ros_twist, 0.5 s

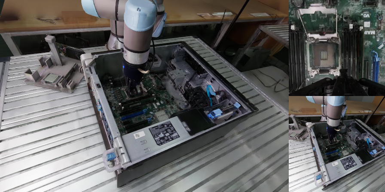R 376 -91 59, 0 0 -100, 100 -1 0, 0. Camera 718 -260 499, -55 37 -75, 42 90 14

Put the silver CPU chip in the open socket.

twist: {linear: {x: -0.101, y: -0.123, z: 0.189}, angular: {x: 0.00, y: 0.00, z: 1.15}}
gripper: {position: 0.000}
